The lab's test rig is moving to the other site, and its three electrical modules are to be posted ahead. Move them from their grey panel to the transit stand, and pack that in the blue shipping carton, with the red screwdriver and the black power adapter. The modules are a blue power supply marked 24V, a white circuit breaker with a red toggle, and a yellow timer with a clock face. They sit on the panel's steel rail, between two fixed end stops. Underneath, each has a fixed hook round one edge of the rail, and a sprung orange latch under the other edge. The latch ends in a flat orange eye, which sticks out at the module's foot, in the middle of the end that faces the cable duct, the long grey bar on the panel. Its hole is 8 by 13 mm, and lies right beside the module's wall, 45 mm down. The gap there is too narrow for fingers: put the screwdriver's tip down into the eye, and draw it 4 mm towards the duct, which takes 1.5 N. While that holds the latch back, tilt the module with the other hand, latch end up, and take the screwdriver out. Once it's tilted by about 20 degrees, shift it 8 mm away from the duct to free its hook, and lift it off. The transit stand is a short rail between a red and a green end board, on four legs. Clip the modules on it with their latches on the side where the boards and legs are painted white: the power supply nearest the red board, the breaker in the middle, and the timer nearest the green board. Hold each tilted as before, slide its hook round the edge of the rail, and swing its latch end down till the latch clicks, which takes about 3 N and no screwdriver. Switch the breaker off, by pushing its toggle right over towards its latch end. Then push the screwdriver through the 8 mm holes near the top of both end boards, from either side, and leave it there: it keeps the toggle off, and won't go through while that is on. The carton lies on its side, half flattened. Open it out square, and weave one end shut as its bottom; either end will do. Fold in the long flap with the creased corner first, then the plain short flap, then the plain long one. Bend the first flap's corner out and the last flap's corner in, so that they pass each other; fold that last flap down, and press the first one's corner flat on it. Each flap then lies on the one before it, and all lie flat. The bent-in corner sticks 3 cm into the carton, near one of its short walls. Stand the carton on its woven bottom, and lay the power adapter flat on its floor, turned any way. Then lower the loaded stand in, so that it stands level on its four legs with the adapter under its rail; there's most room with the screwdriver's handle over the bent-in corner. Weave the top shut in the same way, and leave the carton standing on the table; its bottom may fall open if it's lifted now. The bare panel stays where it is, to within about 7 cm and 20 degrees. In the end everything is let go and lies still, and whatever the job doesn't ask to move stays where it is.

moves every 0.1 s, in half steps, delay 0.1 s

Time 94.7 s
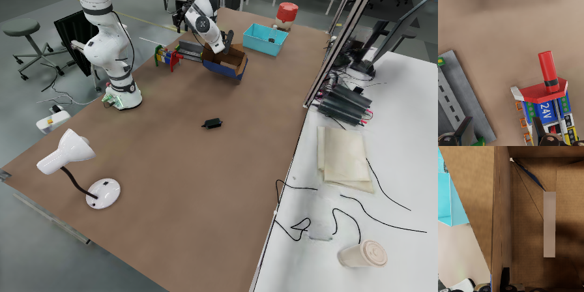C554 R520662558532570564471572436003e409552486 L445660587497600491439491421061e489549698

R518502524479500510497 L434502482510482497500
R515502513483500508497 L463500494506484499500
R521502532475500510497 L435514488508488497500
R515504527481500508497 L469514491504492500500
R521508530475500510497 L447520487506488499500
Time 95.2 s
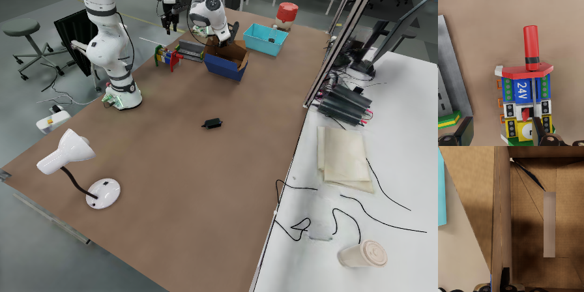C554 R523663564525582552467558426003e414554488 L433661585499600496448496414061e488552687

R518504520481500508497 L469510491504490500500
R523514532471500511497 L463534490504496498500
R526524540463500516497 L469554487504494500500
R533534549456502518497 L466574483
R537534551457502516497 L470578485
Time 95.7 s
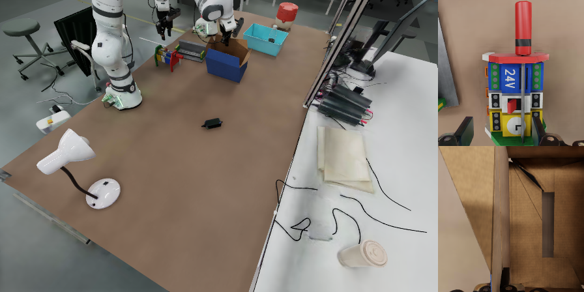C554 R527668573514595529462532414003e424562495 L424671583500600499455499411061e485557677

R532540541459500516497 L487554487
R530540539461500516497 L489534493
R523530526475500510497 L493512495
R515518511488500503497 L496504498
R508502495
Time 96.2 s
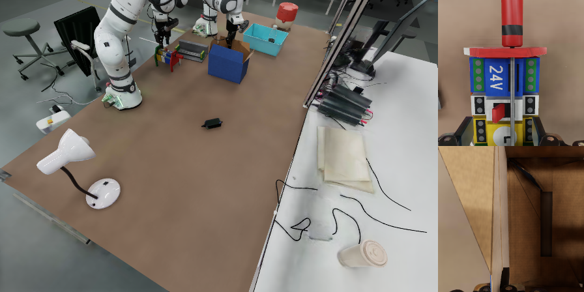C554 R532678582502600500459501409003e439581511 L421681581500600499455499411061e483562670

R504500496
hold
hold
R502500498498500498527
R502498498498500498527
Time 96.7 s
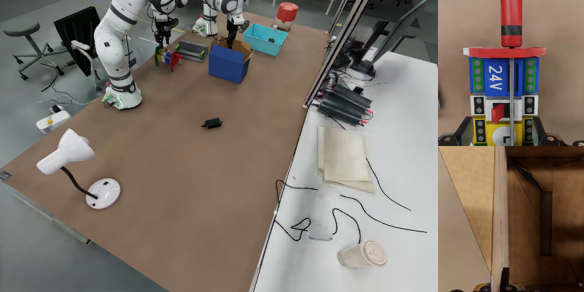C554 R533678582502600499459500409006e439582511 L421681581500600499455499411061e483562670

R500498500500500500524
R500498502500500500514
R500482502500500500505
R500466502
R498436500
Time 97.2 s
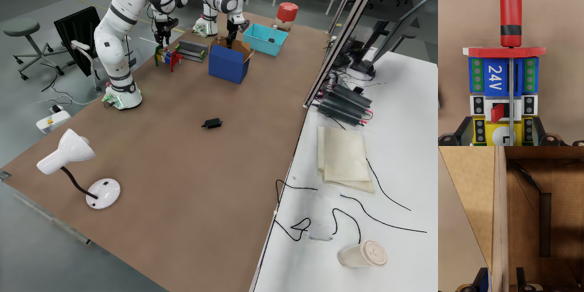C554 R533676582502600499459500409030e439581511 L421681581500600499455499411061e483562669

R496422502
R496410500500500502515
R496410500500500502515
R480444460497500506512
R462478419491500509500
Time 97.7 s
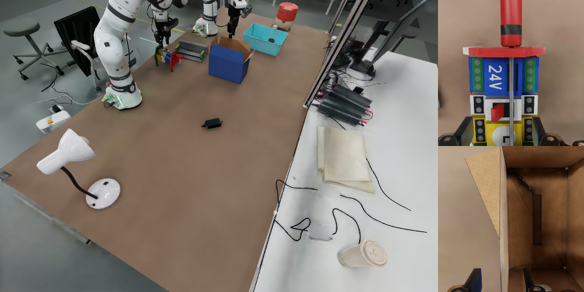C554 R532656580501600498459499409044e436577510 L421681581500600499455499411061e483562669

R451506388487500511500
R449506386487500511500
R458524422493500507500
R475542454496500502500
R488560481
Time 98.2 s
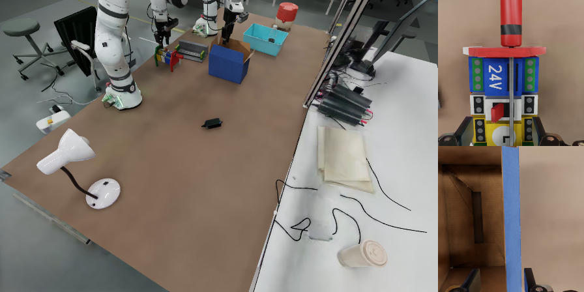C554 R521660555492599488459486410045e429566501 L421681581500600499455499411061e483562669

R495562488
R499550492
R497542494
R497516492504500498462
R497502490506500497462
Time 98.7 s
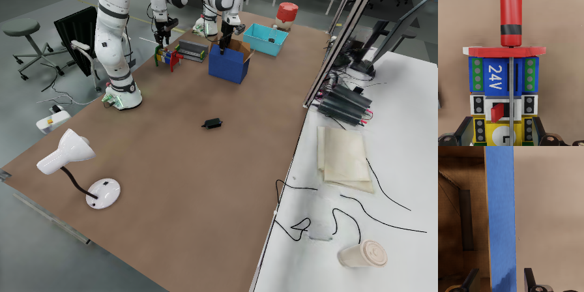C554 R520672553492599488459486410044e429566501 L421681581500600499455499411061e483562669

R495492486506500497465
R493494491506498497475
R493498493512498495486
R493500493517500492495
R493502491531500487500
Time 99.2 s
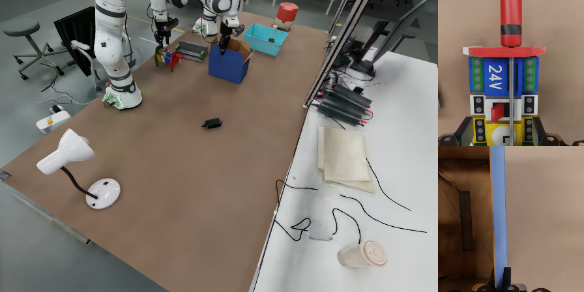C554 R519671550495600495459493409007e425562497 L421681581500600499455499411061e483562669

R493500493540500482500
R491502491546500479500
R491504491546500479500
R494504497546500479500
R493504495544500480500
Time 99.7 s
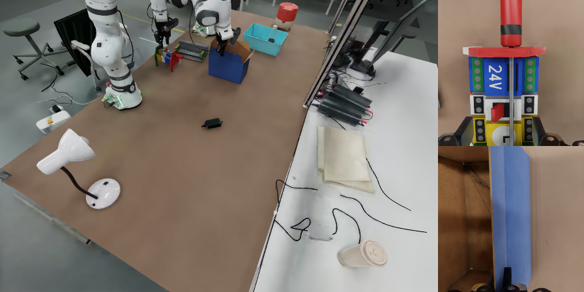C554 R518671548511594531461533414007e414554489 L421681581500600499455499411061e483562669

R494502497544500478500
R494502499546500477500
R496504496546500477500
R497504494548500477500
R500504496548500477500
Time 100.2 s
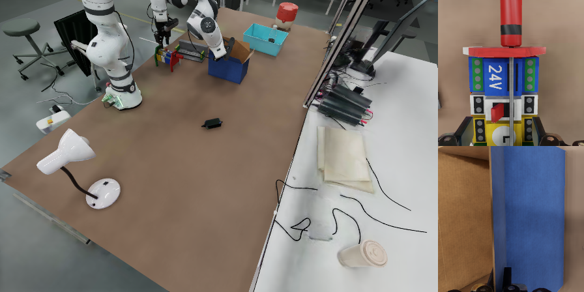C554 R517673547528569567471572437007e412553485 L421681581500600499455499411061e483562669

R502504496544502478500
R502504496529502485500e519508492
R500502498517500490500e512506501
R498498504506500495500
hold
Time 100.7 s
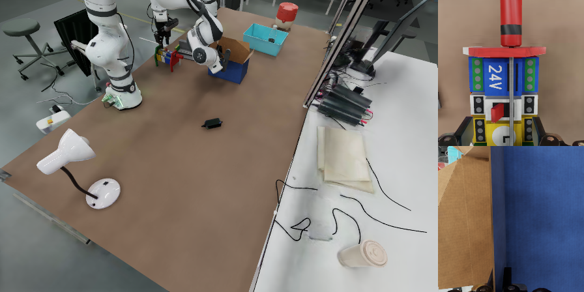C554 R516674546535547581480588457007e416554481 L421681581500600499455499411061e483562669

hold
hold
hold
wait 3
R495492490498500500523
R490484479498500502523
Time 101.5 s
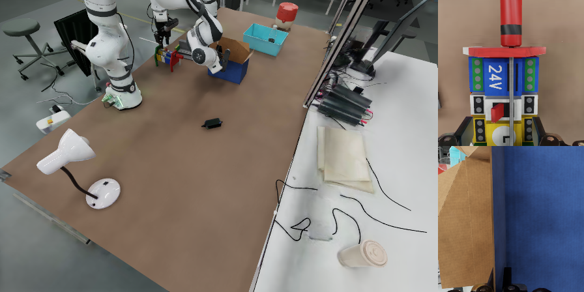C554 R517673545535547581480588457009e415554481 L421681581500600499455499411061e483562669

R482468458494498503520
R477460446492498505511
R476464436493506515500
R478474434494514523500
R488494419494530539540
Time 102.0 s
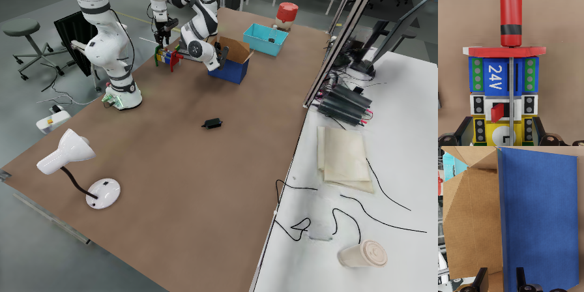C554 R512666533535554577473584453030e404550482 L421681581500600499455499411061e483562669

R497504408493542553540
R497508408491546557536
R497508408492546559527
R499508406491546557518
R501510403491548555508
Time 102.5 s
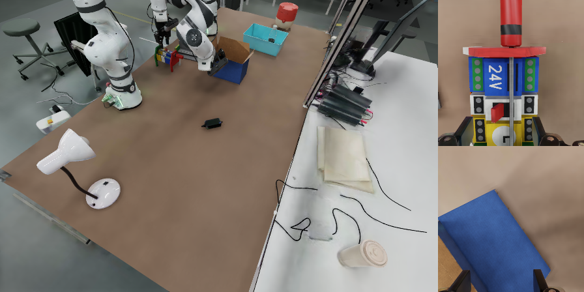C554 R511667507530577557418551475071e397548481 L421681581500600499455499411061e483562669

R501512403489550553500
R497516408489552551500
R499520406487556548500
R499522406484558544500
R499526406480560540500
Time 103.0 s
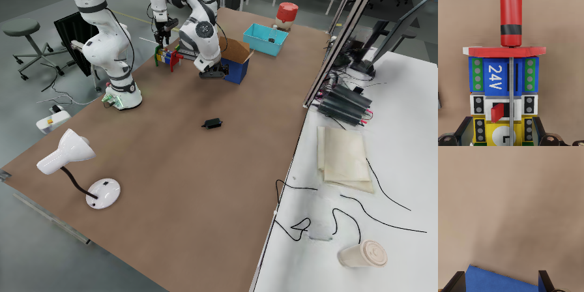C554 R511671484518591538402513516071e400548478 L421681581500600499455499411061e483562669

R501526405478560538500
R501532403475560535500
R501532403473560533500
R499534404471562531500
R499532404471564531500
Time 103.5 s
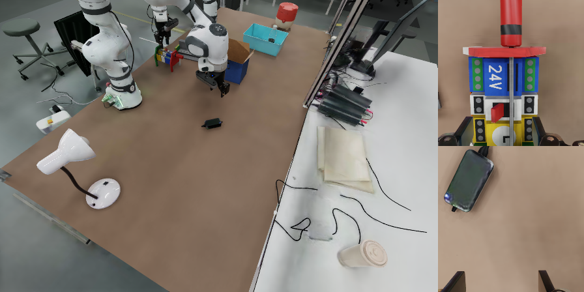C554 R510679457500600509431493572071e410552472 L421681581500600499455499411061e483562669

R501538411472558527500
R500542420474550525500
R496552442482536518500
R496556456487524513500
R492566477493512507500e545528504
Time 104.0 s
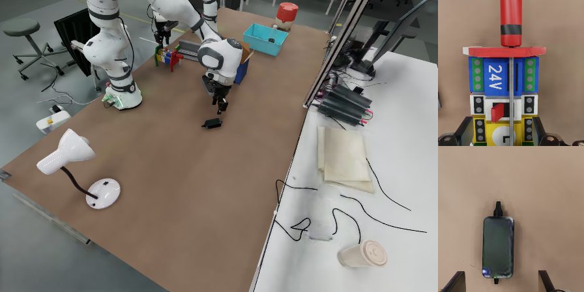C554 R509692440481598495467498595071e423559468 L421681581500600499455499411061e483562669

R493572487496504502500e541528510
R496560496
R495540492
R497514490
R498504496
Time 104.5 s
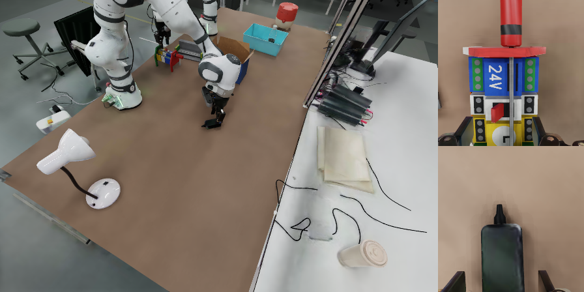C554 R508704438481598494469500595071e430564468 L421681581500600499455499411061e483562669

hold
hold
R491508495
R485516493500496498500
R485524491
R485524491
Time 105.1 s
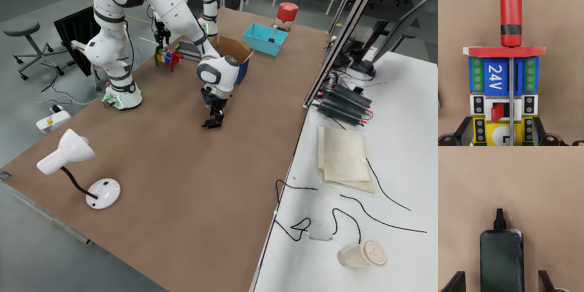C554 R506706438481598494468499595071e430564468 L421681581500600499455499411061e483562669

R489522493
R491522495
R491522495e511508511
R489522493e511508513
R496514498500500500460
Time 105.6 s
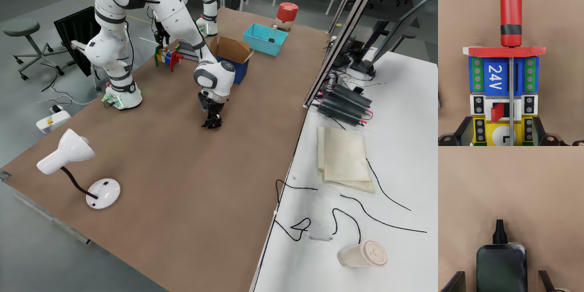C554 R503712436481598494467500595071e431565467 L421681581500600499455499411061e483562669

R500506498500500500460
R502500496500500500460
R500500498500500500460
R500500500500500500460
R500500500500500500460
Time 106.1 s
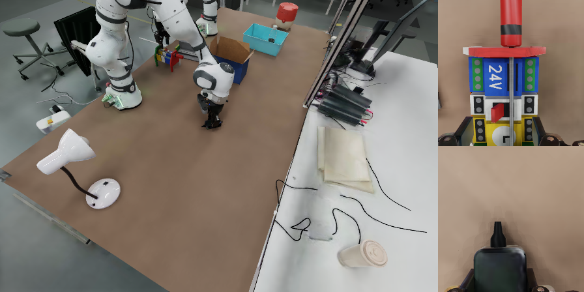C554 R503713436482598494467500594048e432565469 L421681581500600499455499411061e483562669

R500486500500500500460
R498472500
R498436502
R498412504
R500400522
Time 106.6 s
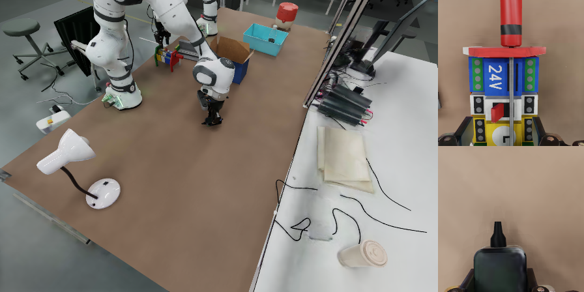C554 R504702437482598494467500594048e426561470 L421681581500600499455499411061e483562669

R502404542
R507408568e451470535
R510406581e451472535
R511404589
R510406585
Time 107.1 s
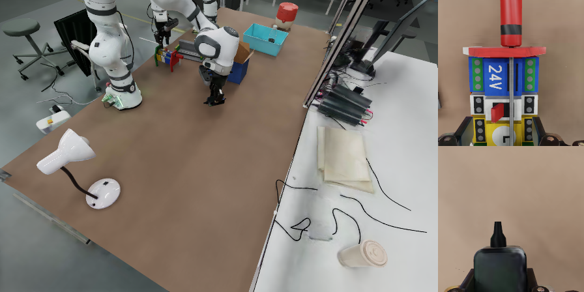C554 R506677455482598494467500594048e414553476 L421681581500600499455499411061e483562669

R509418571
R508430566
R506454542
R504470524
R501488506
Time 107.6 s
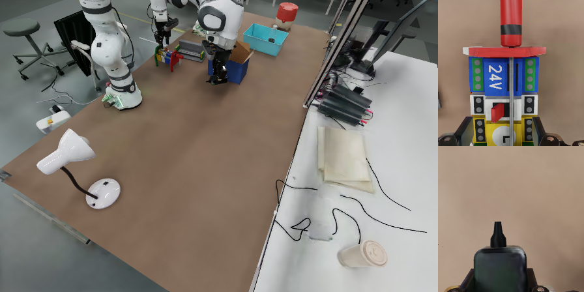C554 R508662469482598494467500594048e407551479 L421681581500600499455499411061e483562669

R500496502
hold
hold
R501496512500496500490
R504496526500492500490
R510492557500482500490
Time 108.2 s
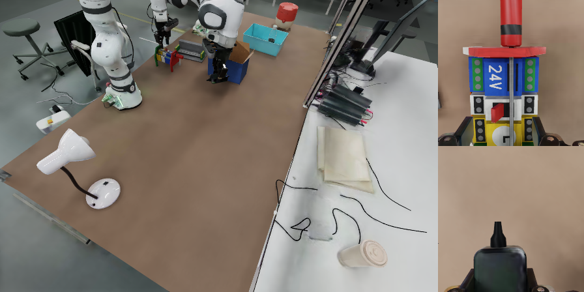C554 R508661471482598494465500594048e407551480 L421681581500600499455499411061e483562669

R516490579498474500490
R520488605498466500490
R525488616498460502490
R526488620498458502490
R528486620498460500490
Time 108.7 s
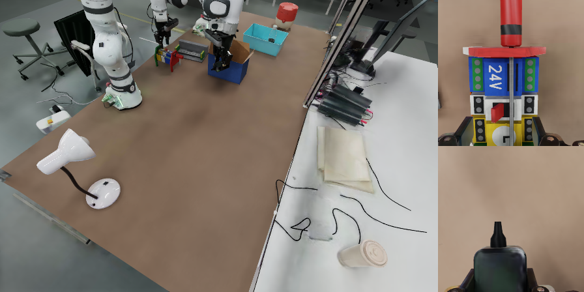C554 R513658497485598489438500579048e410552485 L421681581500600499455499411061e483562669

R526486620498460500490
R525486618498460502490
R527488618498460502490
R530488620500458500490
R528486620498458500490
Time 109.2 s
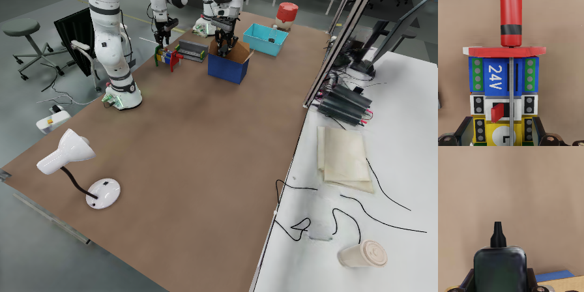C554 R519656531490598484413500549048e419558495 L421681581500600499455499411061e483562669

R528484620498460500490
R526486604498466500490e535542555
R525488588498470500490e531542551
R516490557498480502490
R511494535500488502490
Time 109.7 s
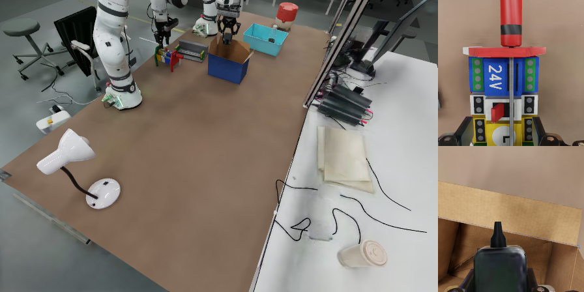C554 R525653561496598481401500517048e427567506 L421681581500600499455499411061e483562669

R509496505
R502496502
hold
hold
hold
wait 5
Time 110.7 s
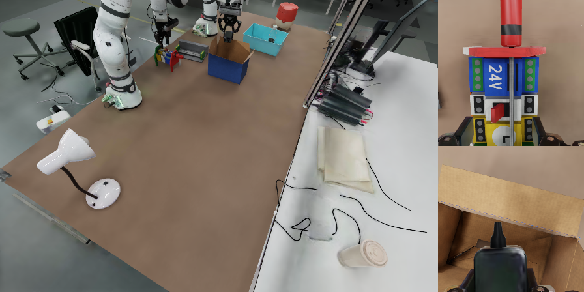C554 R526652562497598481401499514048e429569508 L421681581500600499455499411061e483562669

R498516498 L502510498
R494530497 L504520498
R494556497 L504526498502502500500
R496568496 L502524498
R498578498 L500520496
R502582500 L500520496
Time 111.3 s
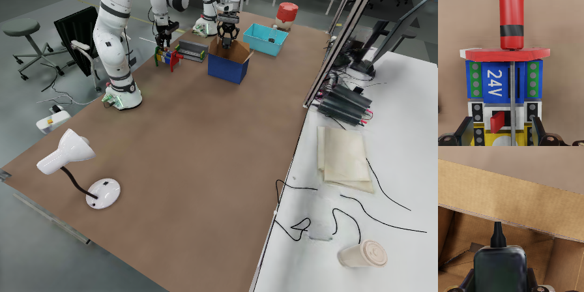C554 R524664561496598480401499514048e429570508 L422686581500600501454500411061e483564667

R502582500 L500522498
R502582500 L500522500
R502580500 L500522500
R502582500 L498522498
R502582498 L498514498500500500460
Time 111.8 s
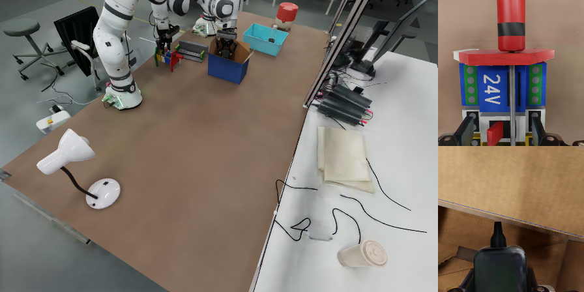C554 R524686561496598481401499514048e434575510 L422692581500600501454500411061e483566665

R502582498 L500504498500500500460
R502570500 L500498498500500498460
R502560500e508524521 L500498498500500498460
R502544498e504518520 L500498498500498500460
R500536500 L500498498500498500460
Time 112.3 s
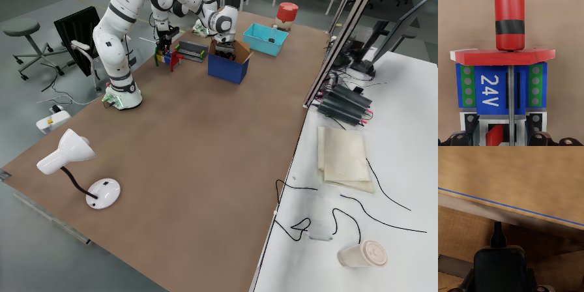C554 R524706561496598480401499514048e438582513 L421693580500600500454501411045e482567664

R502530498 L500498498500500500460
R502530496
R502518498500500498514
R502504500500500498512
R502496500500500498512
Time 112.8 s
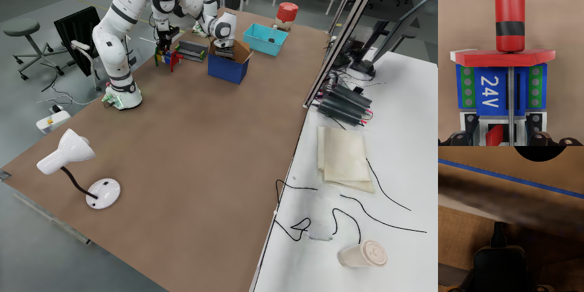C554 R524711561497598481401500514054e439584515 L422693580500600500454501411045e482567664

R500498498500500500505
R498492496
R500480498
R498452498
R498432498
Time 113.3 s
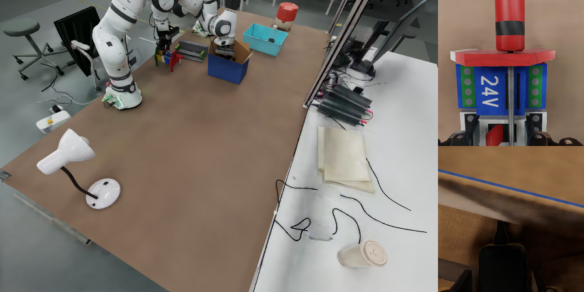C554 R525706561497598481401500514060e437581514 L422693580500600501454501411045e482567664

R496410500
R496402500
R496400500
R498402500
R498404500
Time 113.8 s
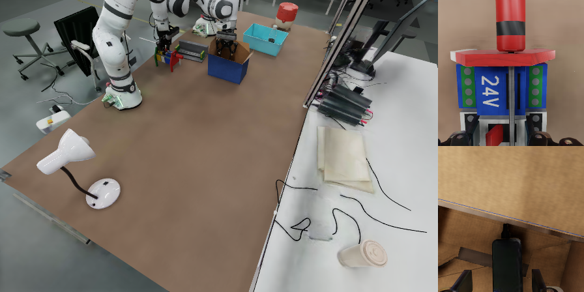C554 R524680561498598480401500514060e431573511 L421693580500600500454501411045e482567664

R498402500
R498414500
R498424502
R500454502
R498472502
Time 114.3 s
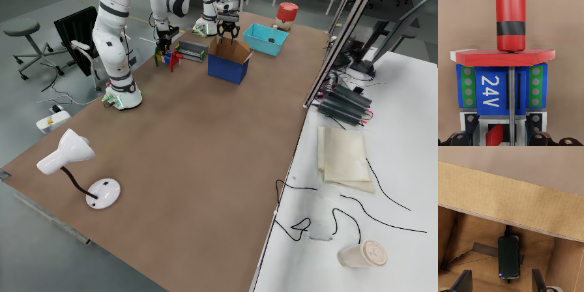C554 R525658561497598480401500514060e427568509 L421693580500600500454501411045e482567664

R498494500
hold
hold
hold
R495492494 L500486500
R493482487 L500470500
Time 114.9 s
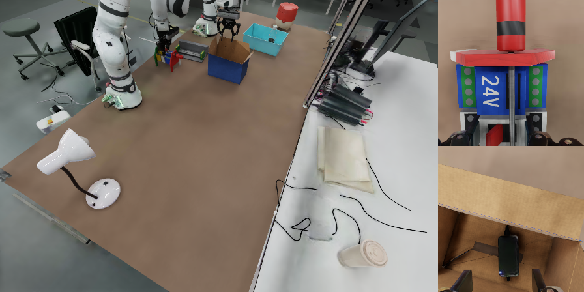C554 R524656561497598480401500514060e426567508 L421693580500600500454501411045e482566665

R485458469 L502434502
R478444456 L502410504
R473446428502494500500 L511396505
R471458406504490502500 L521400506
R471480388508488501500 L545402510500498500490
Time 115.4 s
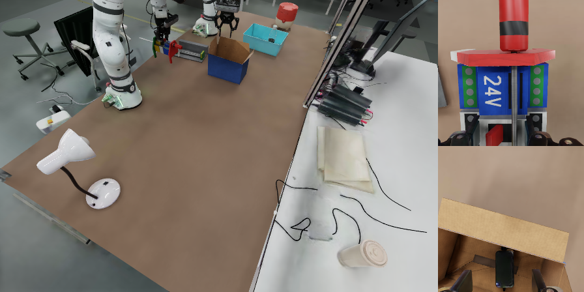C554 R519644546497598481401499510060e417558500 L423671581500600500454500411045e484559675

R473488384510486499500 L560398514
R473496384510484499500 L574394521500498500490
R473494384510484499500 L576396521500496500490
R475492386510484499500 L580410512
R473492384508484499500 L583420508500498500490
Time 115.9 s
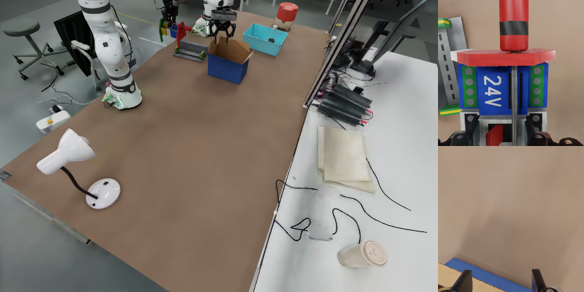C554 R513640517499599488400499497060e402550487 L439646584500600500456500410045e488551690

R471492386508484501500 L588442499
R475492386510484501500 L592452491500498502490
R477492384510484499500 L595474481
R475492384510484499500 L598486474500498500490
R477492404508488499500 L602496470
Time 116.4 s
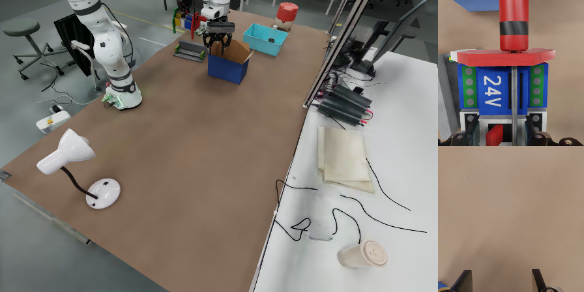C554 R505637482500600496402499481060e389546478 L465634582499600500458500409045e492549697

R482494419506490499500 L603498468
R487496451504492500500 L603498466498498500490
R493498469504494500500 L603500468
R497500490 L601498468
L601500466500498498490
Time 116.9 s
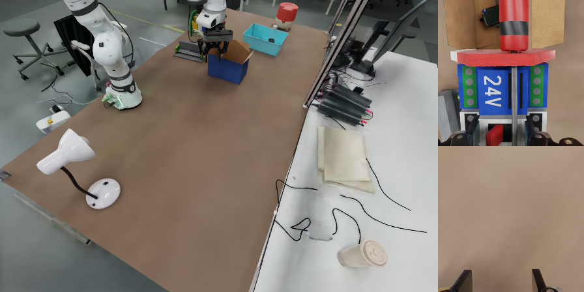C554 R503636469500600500403500475060e384546475 L492634574499600499459499409045e496550693

L603498466
L603498468
L598496470
L594498471500498500490
L566498478
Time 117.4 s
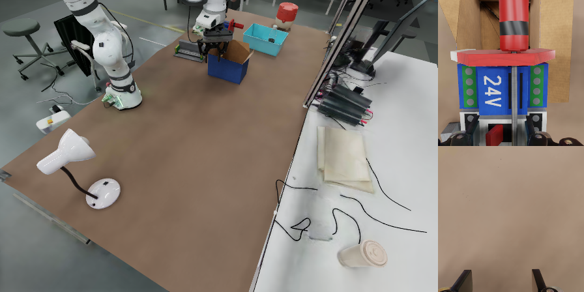C554 R502636470500600500403500475060e384546475 L517634566499600499460499408045e501552686

L543498486
L514496495
L506496497
hold
hold
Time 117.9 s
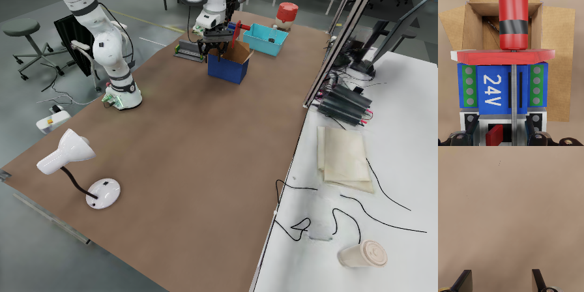C554 R502636470500600500403500475060e384546475 L522633565499600499460499408045e503554683

hold
hold
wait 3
L498516502498500498490
L497532506494500501490
L495554507494500501490
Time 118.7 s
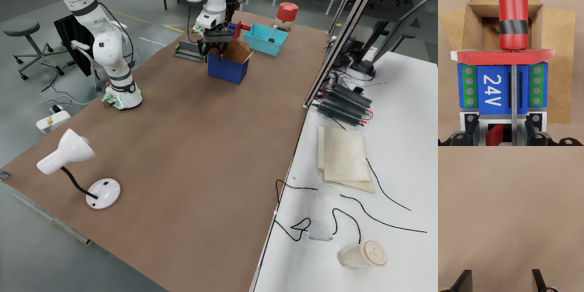C554 R502636470500600500403500475060e384546475 L523635565499600499460498408045e503554683

L495562509494500501490
L498568502
L498572500
L500574500
L500572498
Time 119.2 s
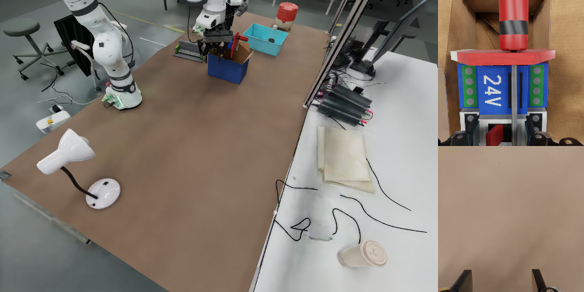C554 R502636470500600500403500475060e384546475 L522655566499600496460496408045e504554682

L500570500
L498570500
L498572500
L498572500
L500570500
